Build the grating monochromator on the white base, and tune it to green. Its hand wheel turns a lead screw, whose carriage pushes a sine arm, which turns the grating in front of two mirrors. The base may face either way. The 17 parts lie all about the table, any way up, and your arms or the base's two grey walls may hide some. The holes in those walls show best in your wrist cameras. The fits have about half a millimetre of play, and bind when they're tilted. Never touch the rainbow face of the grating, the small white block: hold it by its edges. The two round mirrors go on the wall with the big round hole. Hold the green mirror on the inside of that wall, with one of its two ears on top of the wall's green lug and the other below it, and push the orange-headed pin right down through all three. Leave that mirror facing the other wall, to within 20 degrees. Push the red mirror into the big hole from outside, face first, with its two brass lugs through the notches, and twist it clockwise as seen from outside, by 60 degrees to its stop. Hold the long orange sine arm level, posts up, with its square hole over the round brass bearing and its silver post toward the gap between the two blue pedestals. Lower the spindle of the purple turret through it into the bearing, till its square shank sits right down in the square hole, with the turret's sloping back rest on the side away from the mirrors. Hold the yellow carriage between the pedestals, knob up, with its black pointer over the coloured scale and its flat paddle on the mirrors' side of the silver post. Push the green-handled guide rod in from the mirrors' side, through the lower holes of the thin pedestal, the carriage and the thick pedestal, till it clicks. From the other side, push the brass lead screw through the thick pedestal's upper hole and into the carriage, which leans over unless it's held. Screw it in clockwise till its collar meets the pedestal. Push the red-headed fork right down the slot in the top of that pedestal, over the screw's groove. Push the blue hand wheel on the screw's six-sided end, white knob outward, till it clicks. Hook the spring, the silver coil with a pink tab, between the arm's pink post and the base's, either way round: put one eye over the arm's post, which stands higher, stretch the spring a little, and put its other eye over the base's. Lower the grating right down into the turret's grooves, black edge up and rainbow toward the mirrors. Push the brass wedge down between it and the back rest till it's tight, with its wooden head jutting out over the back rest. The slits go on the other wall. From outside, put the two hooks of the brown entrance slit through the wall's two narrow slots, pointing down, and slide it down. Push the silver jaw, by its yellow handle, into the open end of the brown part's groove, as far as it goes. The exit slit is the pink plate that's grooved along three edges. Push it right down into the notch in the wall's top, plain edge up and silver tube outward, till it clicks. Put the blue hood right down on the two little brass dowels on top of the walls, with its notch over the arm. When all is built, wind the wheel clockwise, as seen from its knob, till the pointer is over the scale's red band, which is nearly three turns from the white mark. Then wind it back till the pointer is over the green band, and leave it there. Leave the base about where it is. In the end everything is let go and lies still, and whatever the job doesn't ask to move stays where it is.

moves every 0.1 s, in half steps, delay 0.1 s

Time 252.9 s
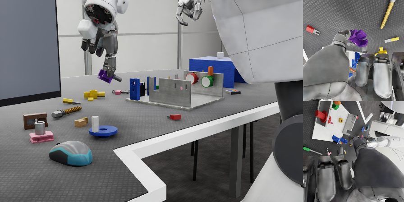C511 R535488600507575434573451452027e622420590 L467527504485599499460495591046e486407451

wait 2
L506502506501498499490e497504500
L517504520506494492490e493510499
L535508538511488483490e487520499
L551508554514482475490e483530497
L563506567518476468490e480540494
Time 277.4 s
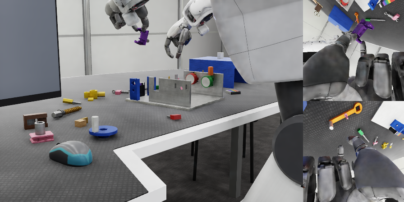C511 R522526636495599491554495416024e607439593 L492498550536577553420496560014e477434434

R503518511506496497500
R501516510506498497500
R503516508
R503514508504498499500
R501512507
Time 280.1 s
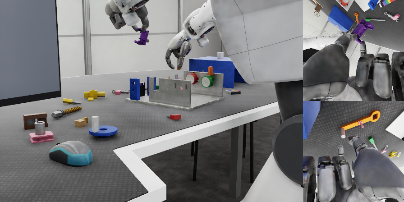C511 R524539642498600499557500418024e602447591 L492498550536577553420496560014e477434434

R500514500
R500514500
R500514500
R500512500
R499510499501498501500
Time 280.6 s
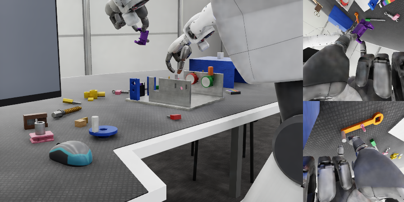C511 R524543642498600500557501418024e601450591 L492498550536577553420496560014e477434434

R500508500
R500508500
R500508500
R500508500
R500508500
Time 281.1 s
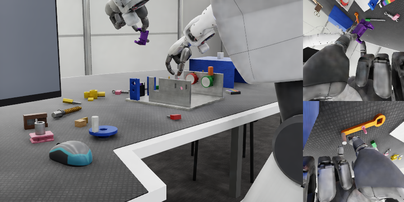C511 R524545642497600500558502418024e600452591 L492498550536577553420496560014e477434434

R499508499
R499506499
R500506497
R501508499
R501510499
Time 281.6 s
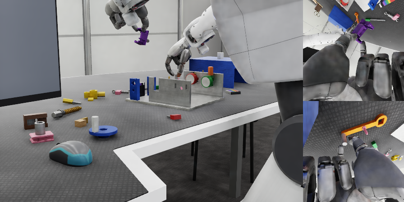C511 R523546642496600501558503418024e600453590 L492498550536577553420496560014e477434434

R501510499
R503512497
R504512496
R504510496
R506508494
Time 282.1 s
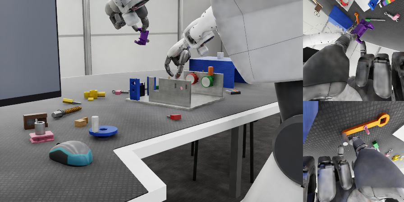C511 R523547643496600501558504418024e599454590 L492498550536577553420496560014e477434434

R506508494
R506508494
R506508494
R504508496
R504508496
R506508494
R506508494
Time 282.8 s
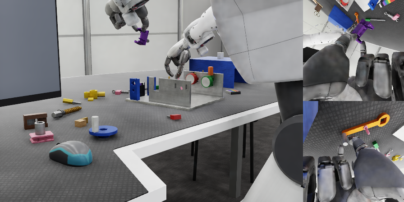C511 R523547643496600501558504418024e599454590 L492498550536577553420496560014e477434434

R507506496
R507506496
R504508496
R504508496
R504506496
R506506497
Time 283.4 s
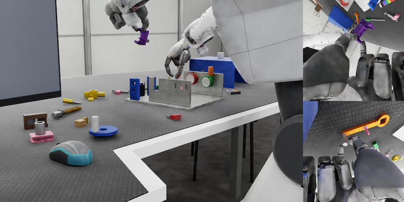C511 R523547643496600501558503419024e599454590 L492498550536577553420496560014e477434434

R506506497499500499474
R504506496499500499474
R504506496499500499494
R506506497499500499494
R506506497499500499494
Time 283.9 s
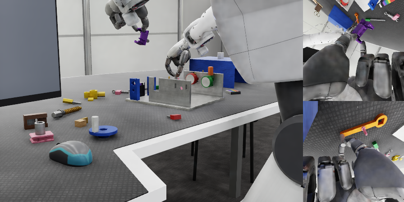C511 R523547643496600501558503419009e599454590 L492498550536577553420496560014e477434434

R504506496
R504506496
R506506497
R506506497
R504506496
R504506496
R506506497
R506506497
R506506497
R504506496
R504506496
R506506497
R506506497
R506494497
R506482497
R503486500
R501482501
R501476501
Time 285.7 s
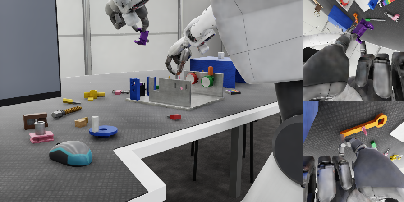C511 R524545642496600500558502419009e600452591 L492498550536577553420496560014e477434434

R500482503
R501496501
hold
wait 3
L500502497e500496500
L496506493499502499490e501488501
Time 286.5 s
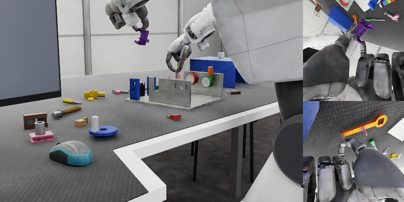C511 R524542642496600500558502419009e601450591 L492498549536577552420497560014e478434434

L489510486497506497490e503478503
L479512476497506497490e506466500
L469510469e508458500
L456504462e511454497
L448498456e514452494
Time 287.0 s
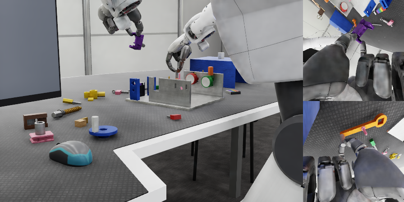C511 R524542642497600500558502419009e601450591 L487502543539577549422500563014e479426434

L441492455e516452493
L438486455503496503490e517456492
L444482457504494504490e517462492
L455482466503496503490e514470492
L472488480e509484494
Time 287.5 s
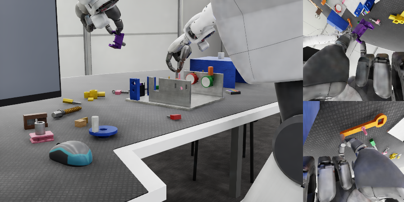C511 R524542642497600500558502419009e601450591 L472499531537577552420497560014e483416432

L490494493e503494497
hold
hold
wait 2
R482492482499494501494e496494499
R438474432497478503494e482478496
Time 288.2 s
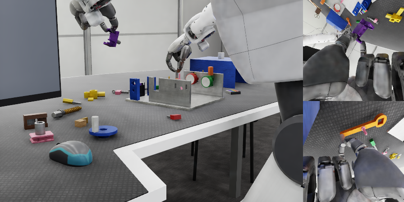C511 R523542641497600500559502419009e600448591 L470498529536577552420497560014e484414431

R393450367496458504494e466456489
R373430310497440506494e456436481
R386418275499430504494e453424473
R419418262501426501494e455418466
R460430272507428499494e461420460
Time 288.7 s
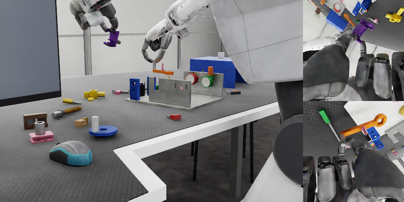C511 R499526595495600496590503456009e592435587 L470498529536577552420497560014e484414431

R495446302509436494494e469428460
R515464350507450496494e477444466
R517482412504470496494e487466479
R509494469501488499494e494488491
R501500493
